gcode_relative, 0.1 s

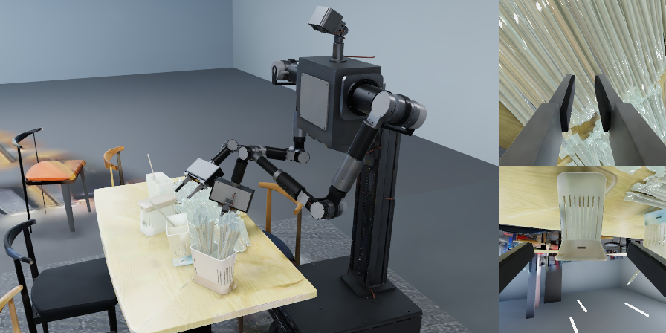R 548 -212 120, 81 30 -50, -35 94 -1, 82. L 448 -5 65, 25 -14 -96, 81 -51 29, 16. Camera 967 1666 927, -33 -88 -34, -94 35 0

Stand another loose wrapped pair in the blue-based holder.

T1 G91 G1 X0.0 Y0.0 Z0.0 A0.0 B0.0 C0.0 S81.9
T2 G91 G1 X-18.9 Y-5.6 Z-6.3 A-0.5 B3.9 C3.6 S15.6
